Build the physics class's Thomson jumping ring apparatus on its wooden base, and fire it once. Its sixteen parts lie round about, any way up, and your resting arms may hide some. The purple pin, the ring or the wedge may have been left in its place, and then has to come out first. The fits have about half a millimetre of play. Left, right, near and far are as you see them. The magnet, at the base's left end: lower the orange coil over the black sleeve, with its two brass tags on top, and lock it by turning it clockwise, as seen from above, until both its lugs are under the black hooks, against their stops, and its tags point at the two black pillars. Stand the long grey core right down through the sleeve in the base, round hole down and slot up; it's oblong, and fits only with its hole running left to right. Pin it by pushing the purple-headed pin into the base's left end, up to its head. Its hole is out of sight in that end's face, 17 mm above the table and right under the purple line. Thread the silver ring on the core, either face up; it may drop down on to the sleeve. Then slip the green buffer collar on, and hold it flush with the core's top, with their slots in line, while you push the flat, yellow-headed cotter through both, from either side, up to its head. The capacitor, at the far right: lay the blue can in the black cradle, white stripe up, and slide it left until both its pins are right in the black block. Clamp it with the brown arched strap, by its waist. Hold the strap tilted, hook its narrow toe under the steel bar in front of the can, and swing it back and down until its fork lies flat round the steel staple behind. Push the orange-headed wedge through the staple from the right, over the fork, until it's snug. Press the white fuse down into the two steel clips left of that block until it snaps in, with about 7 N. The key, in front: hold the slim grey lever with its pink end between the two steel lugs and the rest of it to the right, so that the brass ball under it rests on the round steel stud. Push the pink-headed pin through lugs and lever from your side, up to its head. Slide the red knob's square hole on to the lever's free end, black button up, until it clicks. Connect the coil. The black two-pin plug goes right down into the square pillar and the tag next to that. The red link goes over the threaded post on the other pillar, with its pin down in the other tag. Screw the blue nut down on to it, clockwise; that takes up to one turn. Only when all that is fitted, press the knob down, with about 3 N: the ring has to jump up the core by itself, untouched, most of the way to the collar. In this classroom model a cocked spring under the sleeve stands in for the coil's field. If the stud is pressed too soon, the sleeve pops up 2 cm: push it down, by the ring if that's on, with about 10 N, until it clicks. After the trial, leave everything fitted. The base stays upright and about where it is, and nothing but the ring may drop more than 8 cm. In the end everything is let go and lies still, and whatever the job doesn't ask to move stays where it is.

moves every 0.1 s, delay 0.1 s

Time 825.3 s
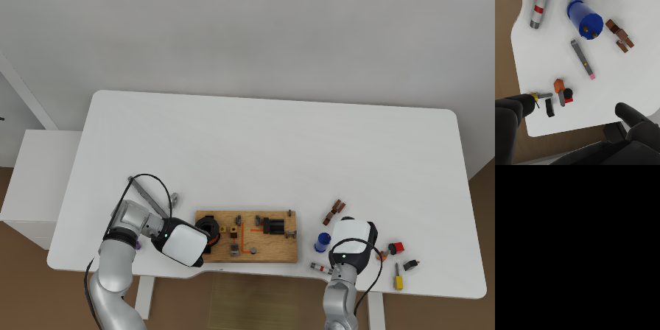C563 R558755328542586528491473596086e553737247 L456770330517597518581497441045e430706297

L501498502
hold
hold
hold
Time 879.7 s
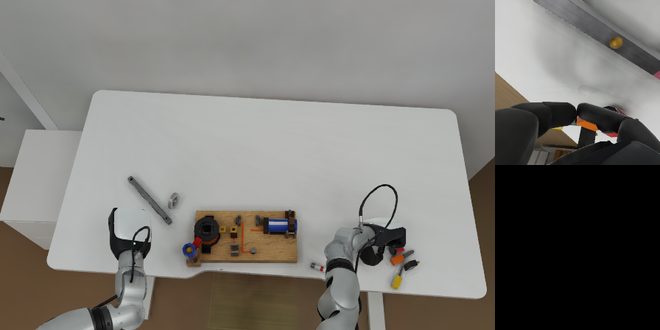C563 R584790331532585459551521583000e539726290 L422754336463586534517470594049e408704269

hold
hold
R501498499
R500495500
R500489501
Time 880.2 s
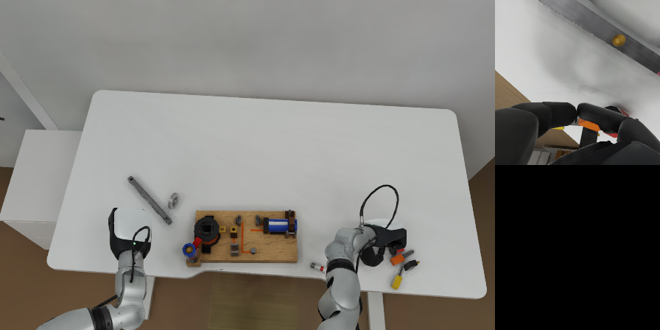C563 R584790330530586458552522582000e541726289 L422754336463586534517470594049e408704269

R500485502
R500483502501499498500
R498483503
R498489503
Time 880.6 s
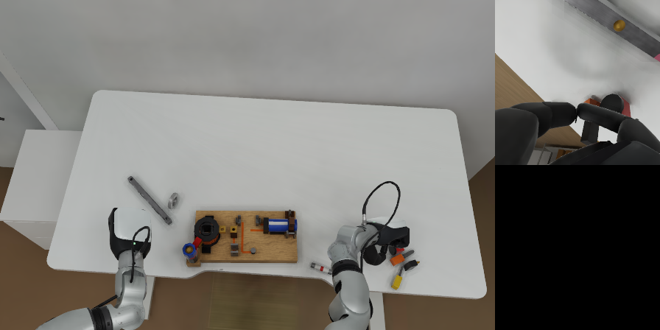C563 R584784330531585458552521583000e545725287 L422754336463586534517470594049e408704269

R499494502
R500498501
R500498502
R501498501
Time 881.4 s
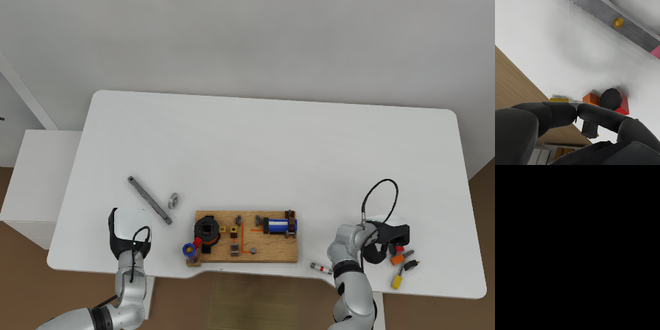C563 R584783330532585458552521583000e546724286 L422754336463586534517470594049e408704269

hold
hold
hold
R500500500500500500532
R500500500500500500532
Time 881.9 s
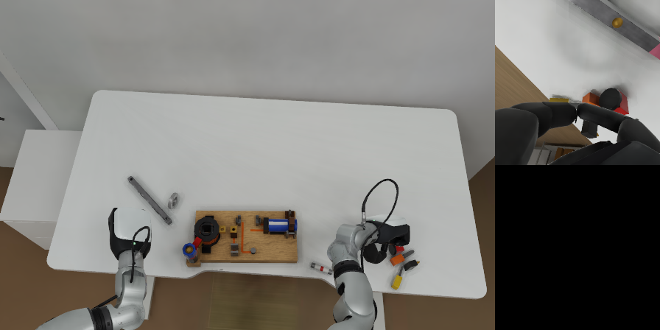C563 R584783331532585459552521583010e547724286 L422754336463586534517470594049e408704269

R498492501500500500518
R497485503500500500505
R496480505
R494478507
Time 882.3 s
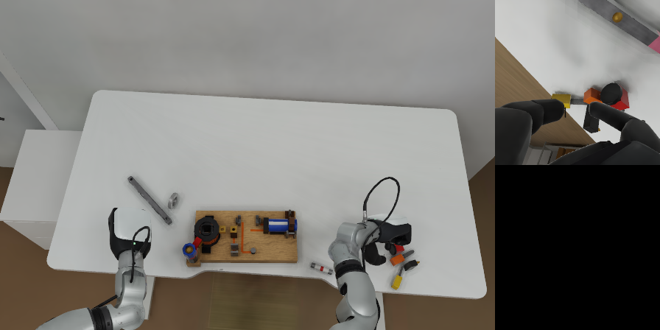C563 R584779331531585458553521582026e548722286 L422754336463586534517470594049e408704269

R494477507
R494477507
R495486505
R497493503
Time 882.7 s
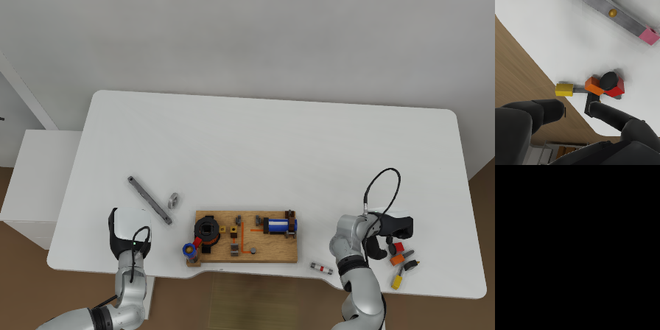C563 R583772332532585458553521582026e550719287 L422754336463586534517470594049e408704269

R498498502
R498498502
R499499502
R499499502
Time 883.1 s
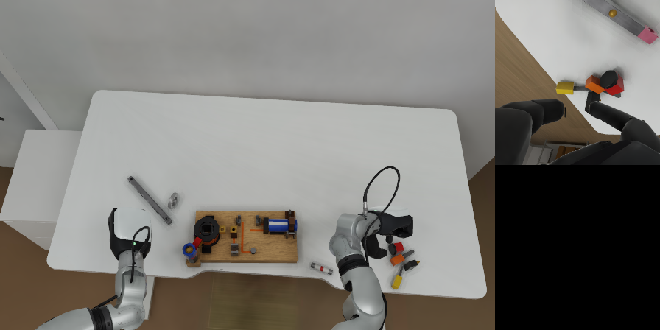C563 R583772332532585458552521583026e550719287 L422754336463586534517470594049e408704269

R499499502
R499499502
hold
hold
hold
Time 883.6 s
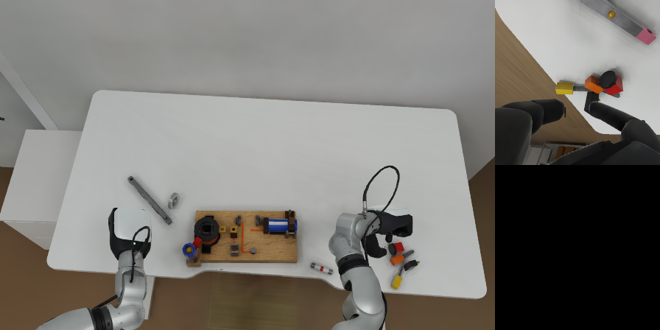C563 R582771333532585459552521583026e552719285 L422754336463586534517470594049e408704269

R494501498500492501500
R488501496500484502500
R481502496501479503540
R476502498502478505540
R477501499502478506527
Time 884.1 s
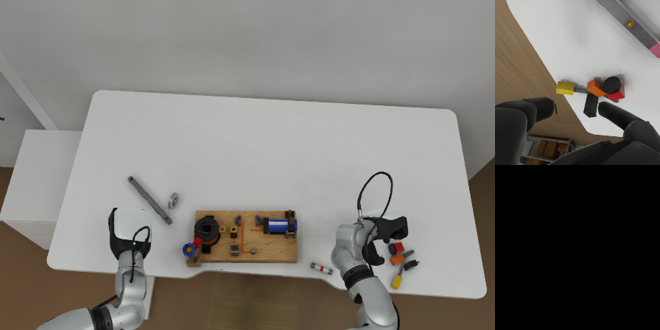C563 R579773330539585465534522591060e556718279 L422754336463586534517470594049e408704269

R477500499502478506513
R476501498502478507507
R476500498502478507500
R476500499502478507500
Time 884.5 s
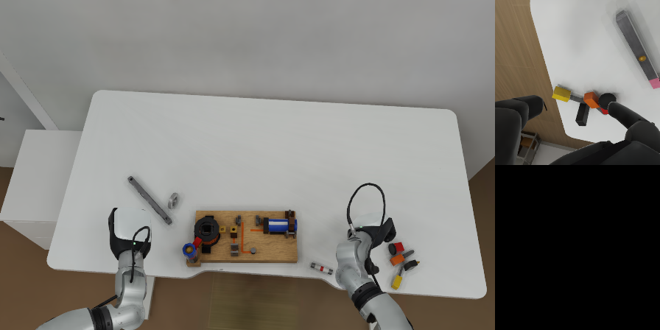C563 R573774328542587476507523597069e562715271 L422754336463586534517470594049e408704269

R476500499502478507500
R476500498502479507500
R477499498502479507500
R477499498502479507500
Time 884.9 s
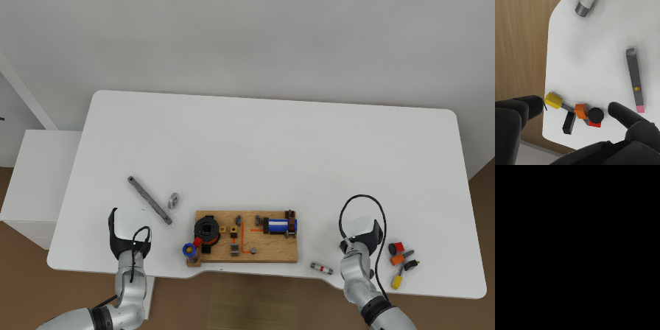C563 R566775326542590489476522595069e565711264 L422754336463586534517470594049e408704269

R477499497502479507500
R476499497501479507500
R477499497501479507500
R477499496501479507500
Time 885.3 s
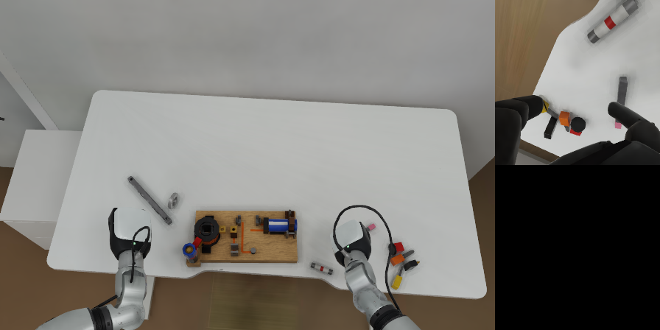C563 R560775325538592500451520585069e566707261 L422754336463586534517470594049e408704269

R479500495501480507500
R480500495501480507500
R481500496501480506500
R482501494500480505500
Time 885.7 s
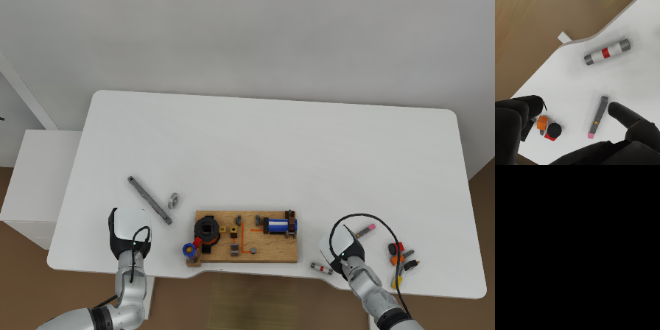C563 R553776323531594511429515569069e567704260 L422754336463586534517470594049e408704269

R482502492500480505500
R482501493500480506500
R482501494500480506500
R482501494500480506500
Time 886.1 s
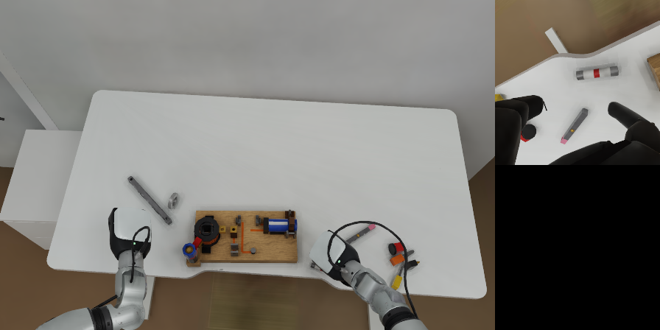C563 R548777322523596518413512548069e566704261 L422754336463586534517470594049e408704269

R483502493500481506500
R488501495499488505500
R492503497499493504500
R493505499500496504500
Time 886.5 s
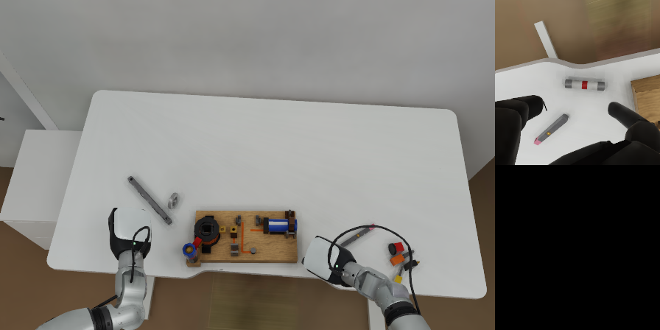C563 R544779320517596521406509532069e566706263 L422754336463586534517470594050e408704269

R493505500500496504500
R495502501500498503500
R496502502
R497503502500502503500
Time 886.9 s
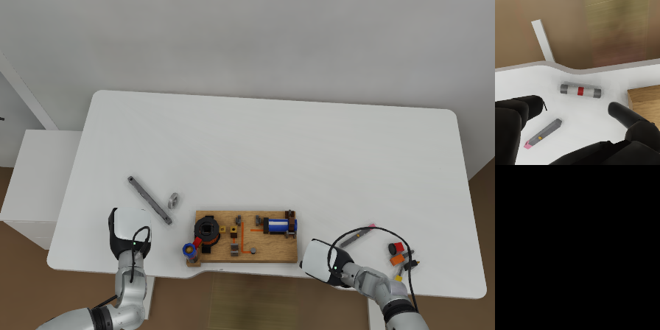C563 R544781320516596521404510528069e566708264 L422754336463586534517470594050e408704269

R497504503501502504500
R497503504501502503500
R497500504501502503500
R497498502501502503500
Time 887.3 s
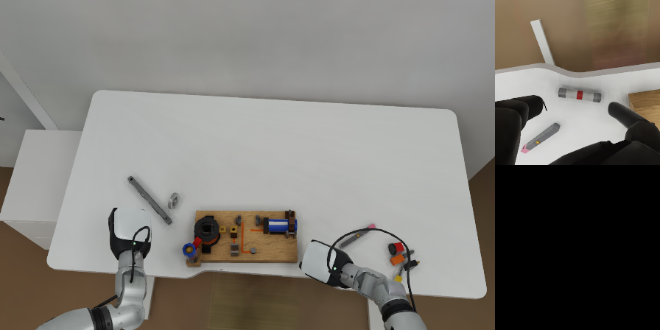C563 R543783320515597521404509528069e565709264 L422754336463586534517470594050e408704269

R497497502501503503500
R496496503501503503500
R496496502500502503500
R497496502500502503500
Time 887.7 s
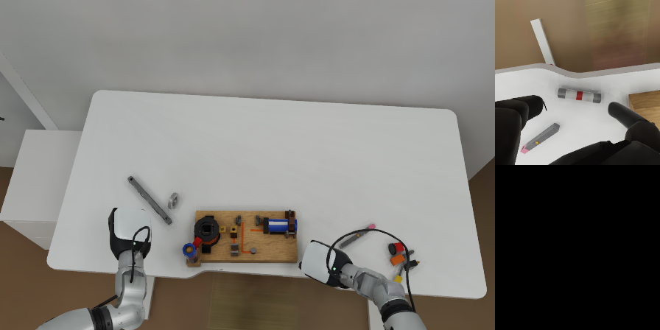C563 R543783320515596521404509528069e565709264 L422754336463586534517470594050e408704269

R498497502500502503500
R498497503501502502500
R499498502
hold
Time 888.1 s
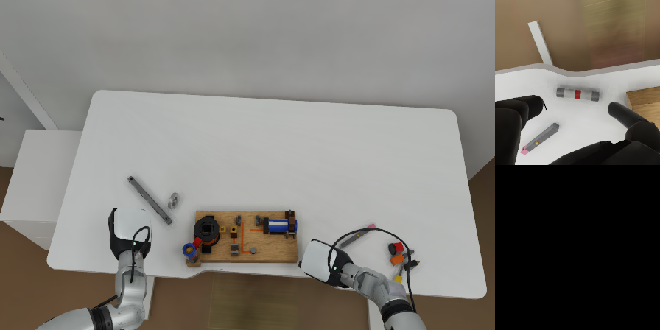C563 R543783320513597521405507530069e565710264 L422754336463586534517470594050e408704269

hold
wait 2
R502513503
R502525505
R505524504
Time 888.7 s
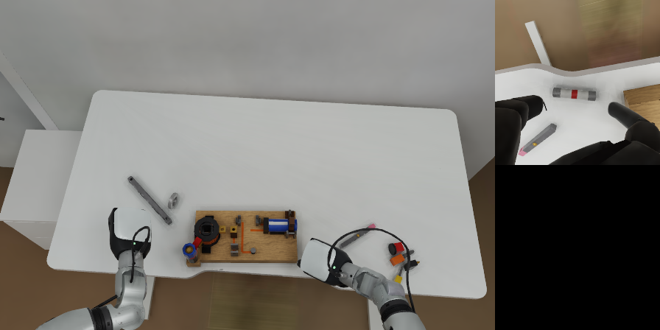C563 R542786322512597522405505530069e565711265 L422754336463586534517470594050e408704269

R507518501
R505515502
R502511501500499500493
R503507500500499499493
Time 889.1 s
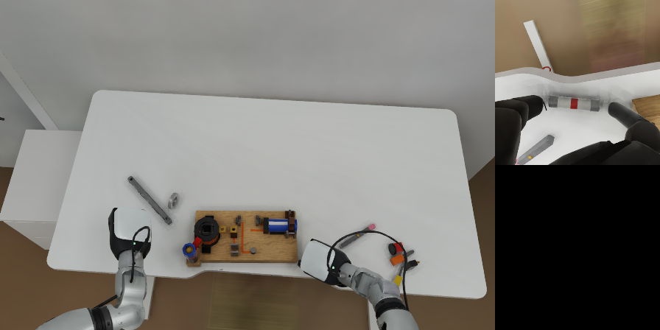C563 R543791323513597522405506531069e563716267 L422754336463586534517470594050e408704269

R502504499
R499504498
R499504498
R499504498
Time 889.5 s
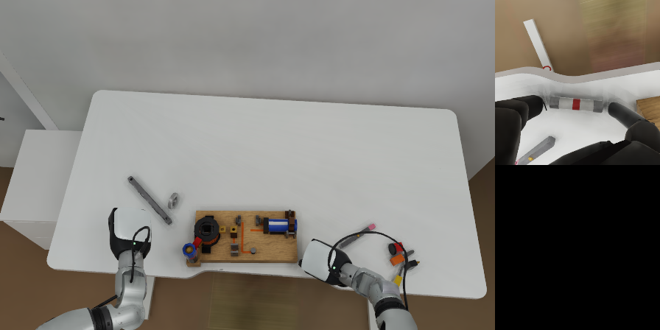C563 R544791323513597522405506531069e563716267 L422754336463586534517470594050e408704269

R499504497499499500460
R499504497499499500460
R499504497499499499460
R499504497499499499460
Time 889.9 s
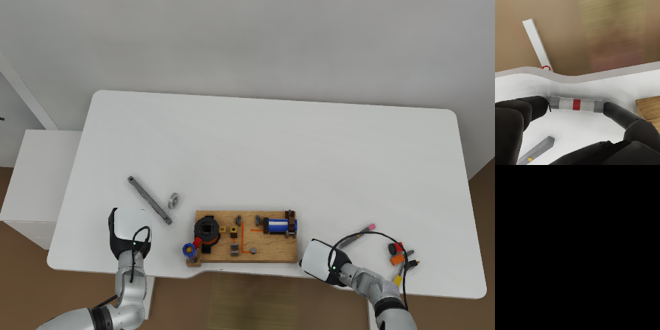C563 R544792323513597523405505531057e563717267 L422754336463586534517470594050e408704269

R499504497499499499460
R500503497
R500500496
R500497496
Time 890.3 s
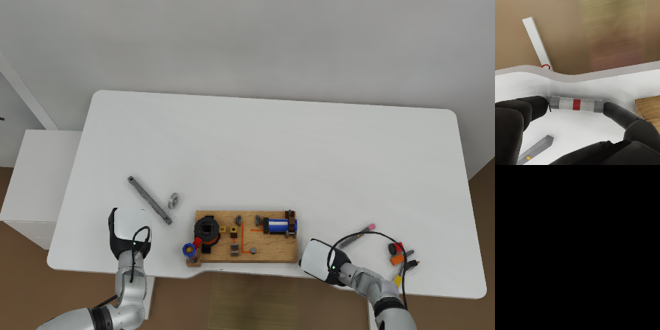C563 R544792323513596523405506530057e563716267 L422754336463586534517470594050e408704269

R500491496
R499486498
R498483500
R497481502
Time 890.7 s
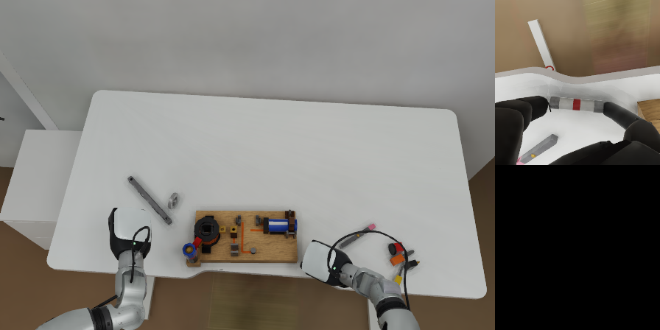C563 R544789322515597521405508529057e564714267 L422754336463586534517470594050e408704269

R497487502
R497492502
R498496503
R499496503
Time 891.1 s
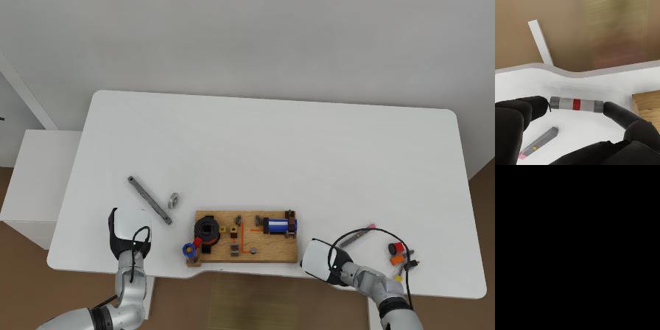C563 R544786322514597521405508529057e564712266 L422754336463586534517470594050e408704269

R499496503
R499496503
R499497502
R500498501
hold
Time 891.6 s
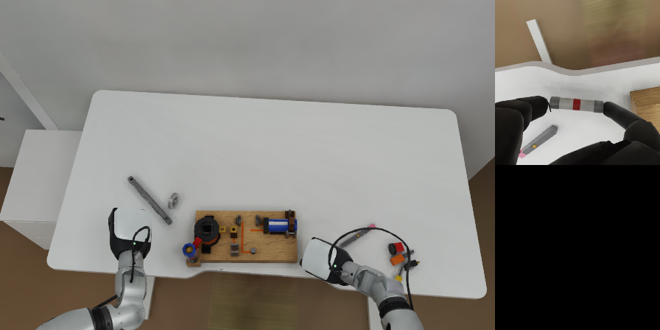C563 R544786322514597522405507530057e565712266 L422754336463586534517470594050e407704269

hold
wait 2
R492487502497502506490 L512498500500507499481
R484475505494505512490 L523496500500514498481
R486478504494504511490 L523497499500513497493
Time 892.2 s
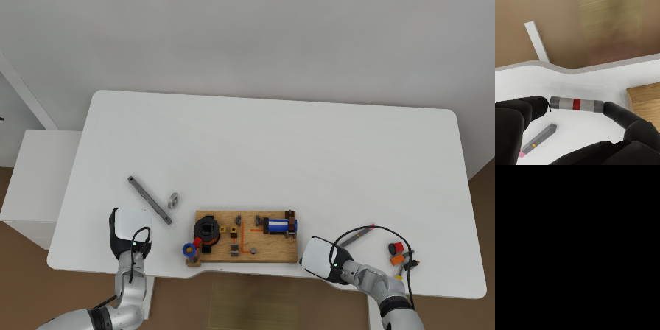C563 R541782323508598519405502532057e564711267 L425754336466587536523470593035e407703267

R483479504493505513490 L527496500500516496500
R481477505492506514490 L532494501500519496500
R476474507491507518490 L537494500499522495500
R474474507491507519490 L539494500499522495500
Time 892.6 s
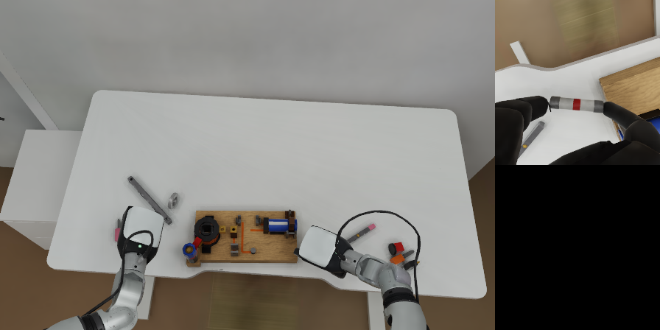C563 R534773325490599509409487540057e563710270 L436752336480588543543469584035e406701263

R474476507490507519490 L537494499499522495500
R474475507490507519490 L537494499499522495500
R474476508491507519490 L536495499499522495500
R474478507491507519490 L536494499498522495500
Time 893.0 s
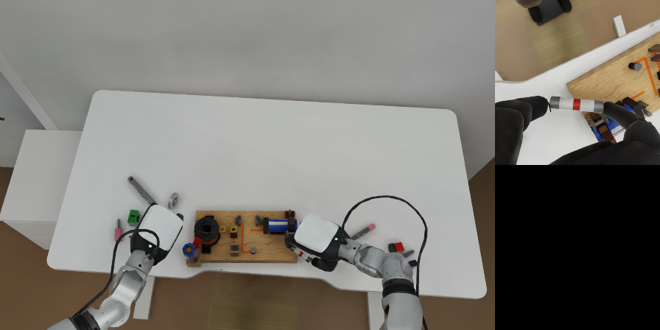C563 R526766329470595501418473550057e562711274 L448750336496589546563466570035e406700262

R474480507491507519490 L536494499498521495500
R474479507491507520490 L537493499498521494500
R474479508491507520490 L536493499499521494500
R474479509491507519490 L535491500499521493500
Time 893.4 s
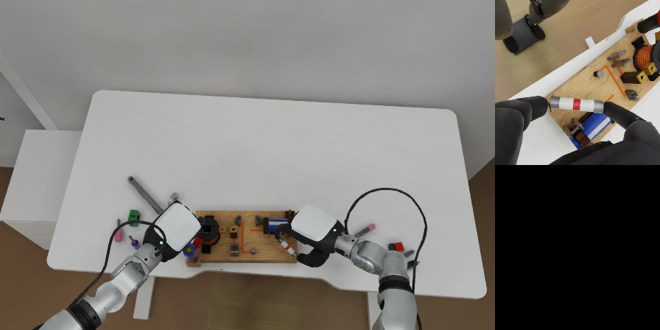C563 R518760331449586495431462561057e560714276 L461749335512589543578464552035e407700267

R474480510491507519490 L534491500499521493500
R474481510491507519490 L534490501498520493500
R473482509491507520490 L534489501498520493500
R474484508491507519490 L534487501499519493500e510509527
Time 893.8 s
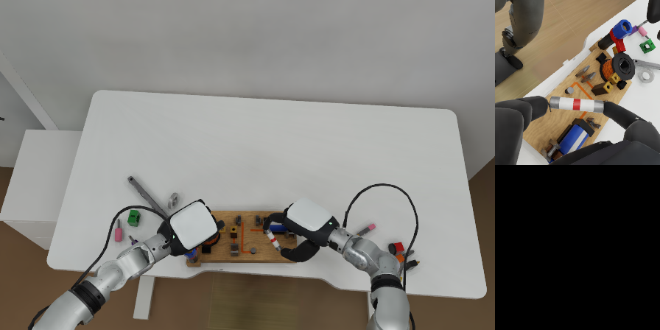C563 R510755334431572493446455572057e558717277 L473748335527589535587461530035e410702275

R475487508491506518490 L532486502499518493500e512509526
R477490507493505516490 L529484503500516493500
R482492505494504513490 L523484504501513494500
R484495504495504512490 L518488503500510494500
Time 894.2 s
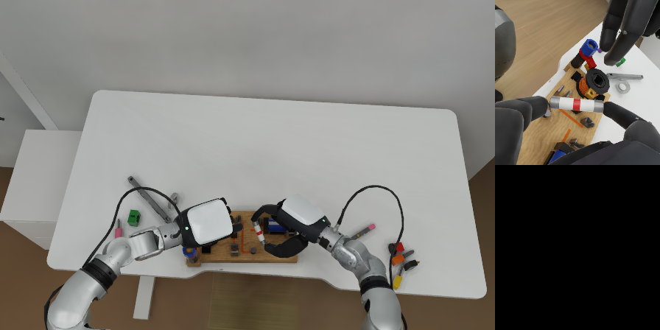C563 R503753336420559493459454578057e557720277 L481748335537589528590458514035e414704283

R483496504495503512490 L516488503500507494500
R484497504496503511490 L515489503500506495500
R488497504497503509490 L513488503500504495500
R492498502498502506490 L511488503500503495500
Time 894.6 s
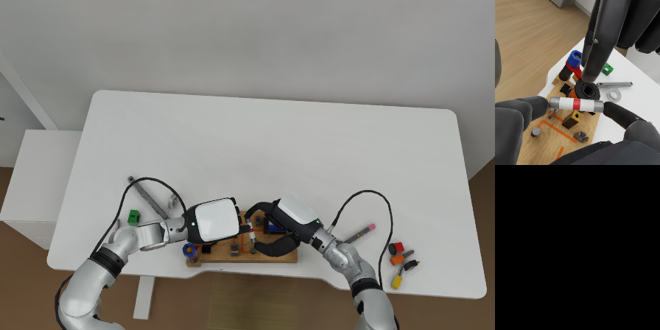C563 R499753338413548494469454583057e555723278 L485748335541588524590457506035e418705287

R494497501499500503490 L509490504500501495500
R495497500 L509493504501500496500
R495497499 L509495504501500496500
R495496499 L508495503500499496500
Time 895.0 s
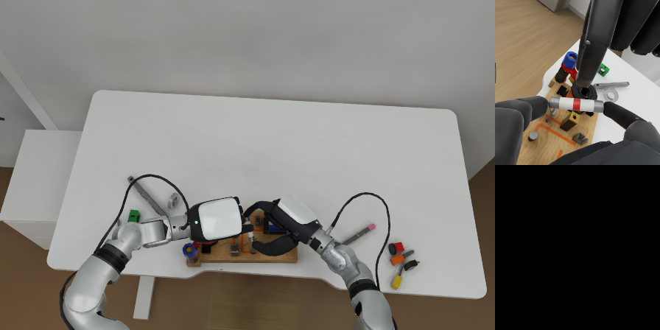C563 R499753338412547495471454584057e555724278 L487749336541588525590456505035e419705289

R494496499 L507493502499500496500
R496497499 L505492502499499496500
R497498499 L505492501499499496500
R498499499 L505491501499499496500
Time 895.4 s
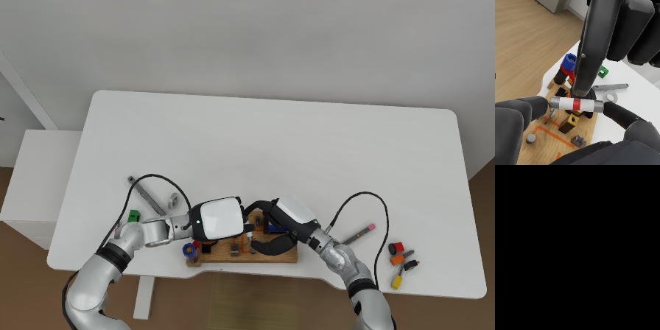C563 R498753338412547494470454583057e554724278 L487749336541588525590456505035e419706289

L505491501499499496500
L504492500499500496500
L503494500
L502495501
